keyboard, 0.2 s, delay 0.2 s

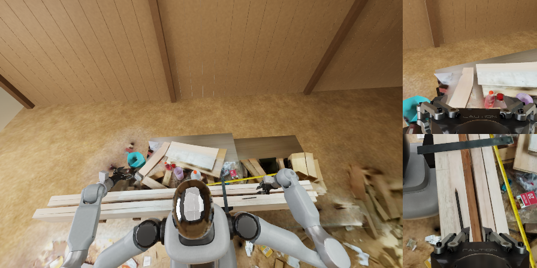R 357 1134 377, -30 95 7, 8 -5 100, 24. L -521 1007 498, 25 59 77, 95 -1 -30, 101. Camera 1417, -2 78 62, 100 3 0

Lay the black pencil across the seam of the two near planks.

R> a1 f1 s7 k1 q2 l1 x1
